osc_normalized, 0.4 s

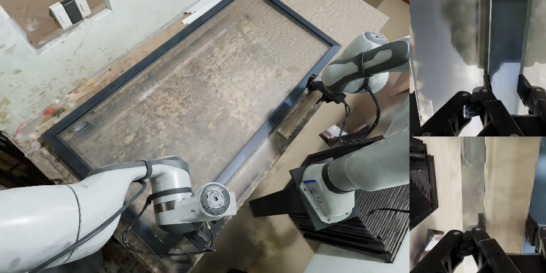R 337 -679 64, 0 0 -100, 85 53 0, 47. L 40 -80 25, 2 2 -100, 85 53 3, 36. Camera 3 1 868, 32 -20 -93, -29 -95 10

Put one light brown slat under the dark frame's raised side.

[-0.008, -0.047, -0.234, 0.000, 0.000, 0.000, 0.85, 0.000, 0.000, 0.000, 0.000, 0.000, 0.000, 1.00]
